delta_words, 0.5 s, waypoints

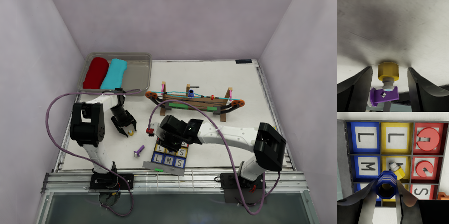R -10 850 312, -50 86 11, 23 1 97, 24. L -223 928 425, 10 99 -13, 81 0 59, 47. Camera 944, -2 86 51, 100 2 0

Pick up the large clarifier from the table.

R left 54 down 8 near 28 tipaway 2 tipleft 4 close 24 L tipaway 1 open 1
